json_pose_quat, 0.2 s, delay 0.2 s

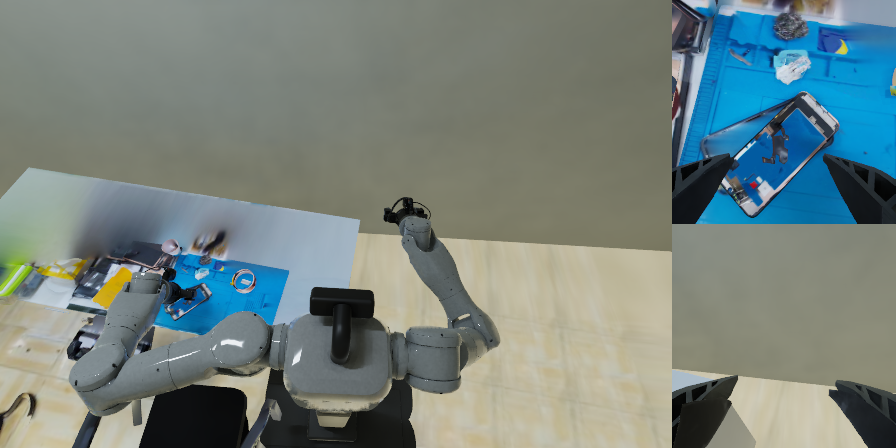R 578 -199 227, 82 8 -57, 9 -100 0, 79. L 255 564 80, 34 0 -94, 0 -100 0, 74. Camera -191 7 1265, 55 2 -83, 6 -100 2
{"right": {"position": [0.578, -0.199, 0.227], "rotation": [0.021, -0.885, -0.041, -0.463], "gripper": 0.079}, "left": {"position": [0.255, 0.564, 0.080], "rotation": [0.001, -0.985, -0.002, -0.173], "gripper": 0.074}}

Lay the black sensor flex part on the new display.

{"right": {"position": [0.579, -0.199, 0.227]}, "left": {"position": [0.257, 0.563, 0.108], "gripper": 0.079}}
